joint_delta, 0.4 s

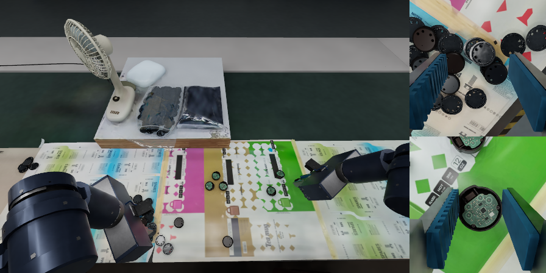R joints 150 -81 24 74 49 -81 -159, 519 -218 52, 26 17 -95, 58 -82 1, 29. L joints -114 -90 135 -114 -22 122 -2, 391 249 88, 8 -11 -99, -82 -58 0, 43. Camera 291 95 610, 59 -1 -81, -1 -100 1

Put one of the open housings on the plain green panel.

R483527467500507547501495 L500500500500500500500499
